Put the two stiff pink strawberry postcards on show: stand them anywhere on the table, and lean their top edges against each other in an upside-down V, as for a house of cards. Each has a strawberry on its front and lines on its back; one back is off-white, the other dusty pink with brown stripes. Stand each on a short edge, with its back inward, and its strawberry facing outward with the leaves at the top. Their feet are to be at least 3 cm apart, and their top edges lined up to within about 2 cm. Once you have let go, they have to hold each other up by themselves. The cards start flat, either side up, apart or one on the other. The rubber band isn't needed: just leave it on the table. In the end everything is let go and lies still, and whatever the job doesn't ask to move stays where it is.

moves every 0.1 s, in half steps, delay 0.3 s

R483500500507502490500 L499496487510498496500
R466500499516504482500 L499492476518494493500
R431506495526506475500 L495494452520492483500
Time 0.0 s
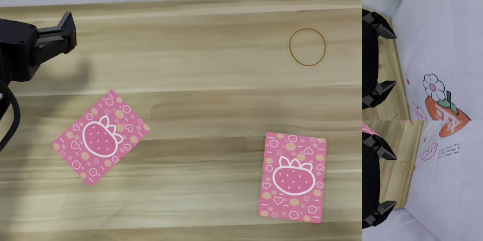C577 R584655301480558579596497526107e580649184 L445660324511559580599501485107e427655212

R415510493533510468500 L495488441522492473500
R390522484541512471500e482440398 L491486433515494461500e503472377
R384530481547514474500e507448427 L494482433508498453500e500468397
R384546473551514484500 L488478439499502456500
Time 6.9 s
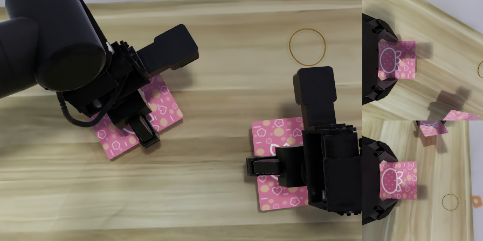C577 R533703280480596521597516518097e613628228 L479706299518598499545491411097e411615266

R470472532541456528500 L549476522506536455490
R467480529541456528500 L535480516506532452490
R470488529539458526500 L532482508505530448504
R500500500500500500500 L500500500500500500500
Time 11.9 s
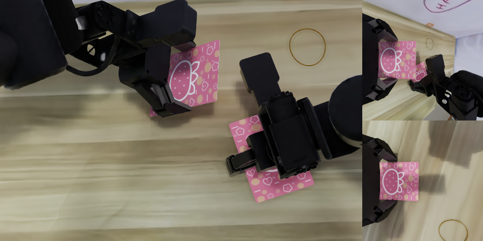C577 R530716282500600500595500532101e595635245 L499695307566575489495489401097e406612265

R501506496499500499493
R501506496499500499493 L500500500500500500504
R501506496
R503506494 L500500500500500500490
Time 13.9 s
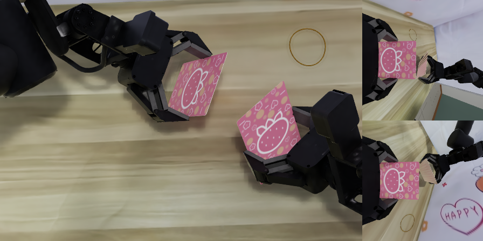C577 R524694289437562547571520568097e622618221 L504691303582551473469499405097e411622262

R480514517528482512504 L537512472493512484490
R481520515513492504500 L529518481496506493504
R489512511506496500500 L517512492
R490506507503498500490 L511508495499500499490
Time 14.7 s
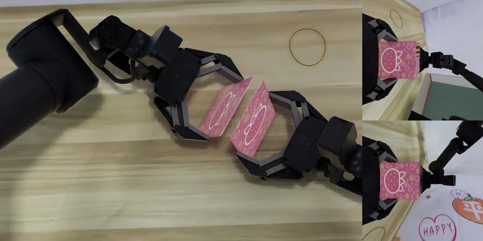C577 R517695293416531545547500588097e613631218 L514694294584531455453499412097e432634261

R500500497500500500490
R500500497500500500504 L500500500500500500504
R496502499 L504500499
R492506500 L507502499500500500490
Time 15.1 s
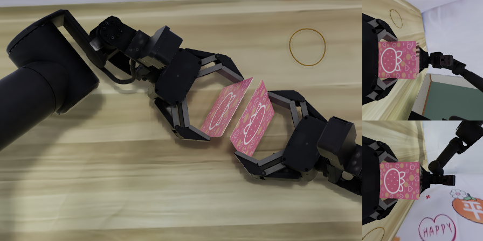C577 R517695293416530545547500588097e612631218 L514694294584531455453500412097e432634261

R493508501500500500490 L506504497
R499510501 L503508497500500500504
R500508500500500500504 L501508499
R500508500 L501508499500500500490
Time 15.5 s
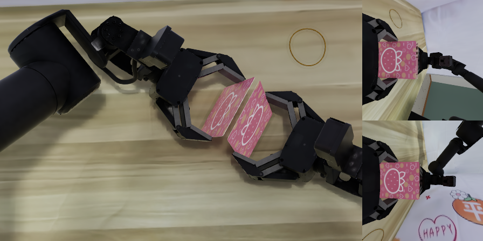C577 R516696293416530545547500588097e612632218 L515694294584530455453500412097e433634261

R500508500 L500506497
R500508500 L500506497499500501504
R501508499 L500506497
R501506499 L500506497
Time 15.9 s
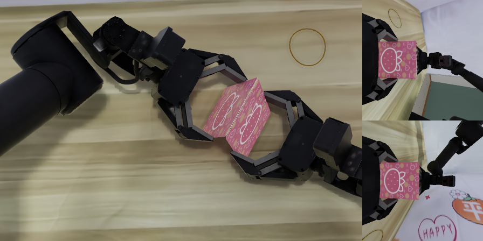C577 R516696294416529546548500588097e611633218 L516694294584530455453501412097e434634261

R501506499 L500506497
R501506499 L500506497
R501506499 L500506497
R501506499 L500506497
R501508499499498496500 L500504497
R499508499497500494500 L497502497499500499500
R500506497 L497504497499500499490
R501506496 L500504497
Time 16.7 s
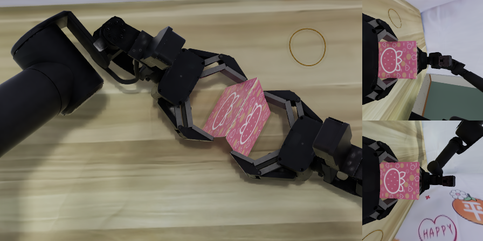C577 R515696294416529545547500588097e611633219 L516694294584530455453501412097e434635261

R503506497 L500504497499500501504
R501506499 L500504497
R501506499 L500504497
R501506499 L500504497499500501490
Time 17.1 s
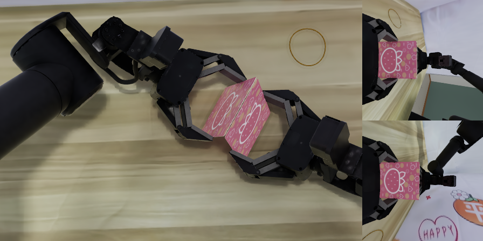C577 R515696294416531545548500588097e611632219 L515694294584529455453501412097e435635260

R501506499 L500504497
R501506499 L500504497500500500504
R501506499499500499514 L500504497500500500514
R501506499499500499510 L500504497499500501509
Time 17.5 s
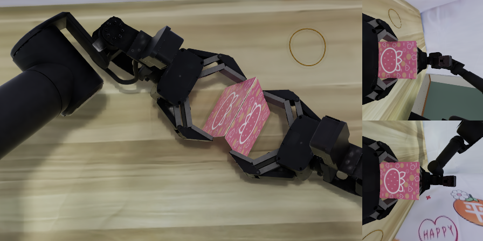C577 R515696294416531545548500588097e611632219 L515694294585529455453500412097e435635260

R501504499500500500508 L499502499499500501507
R499494501
hold
hold
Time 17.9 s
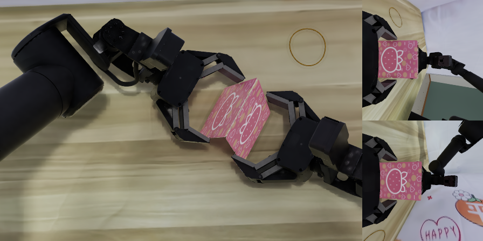C577 R516698293417532545548500588105e611632219 L515695293584529455453499412104e435635260

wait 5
R514492492 L486492508
R527486485 L473486515
R546480478 L457478525
R553474474 L450472529
R547480477 L456476526
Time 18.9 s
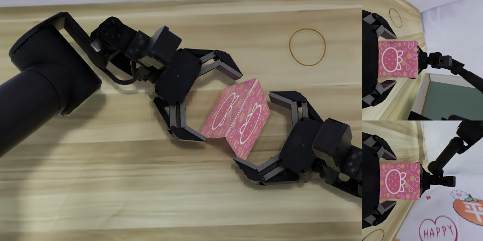C577 R516696293416531545547500588106e612632218 L515694294584529455453500412105e434635260

R536486482 L467482521
R519492490 L484492507
R509498497 L494498503
hold
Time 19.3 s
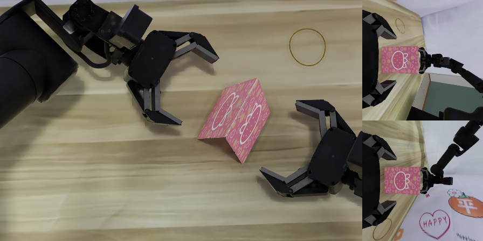C577 R526691288416531545547500588106e618624215 L505689299584529455453500412105e429632262

hold
hold
hold
hold
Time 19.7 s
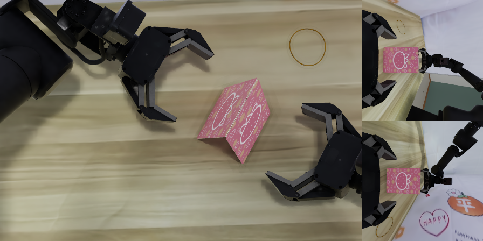C577 R527691287416531545547500588106e620623215 L504688300584529455453500412105e428632262

hold
hold
hold
hold
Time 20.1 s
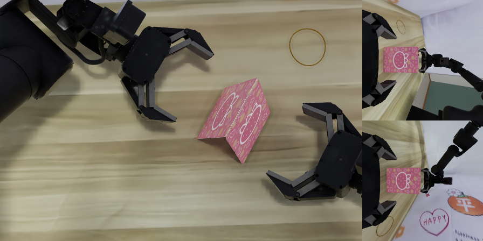C577 R527691287416531545547500588106e620623215 L503688300584529455453500412105e428632262

hold
hold
hold
hold
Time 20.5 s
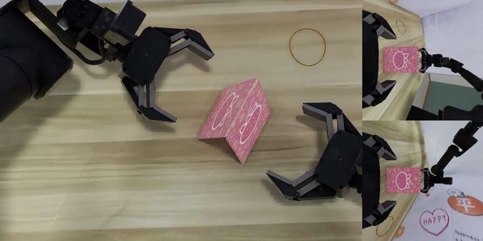C577 R527691287416531545548500588106e620622215 L504688300584529455453500412105e428632262

hold
hold
hold
hold
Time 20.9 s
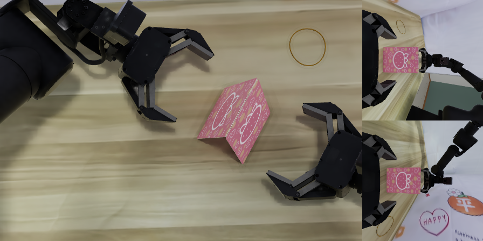C577 R527691287416531545548500588106e620622215 L504688300584529455453500412105e428632262

done
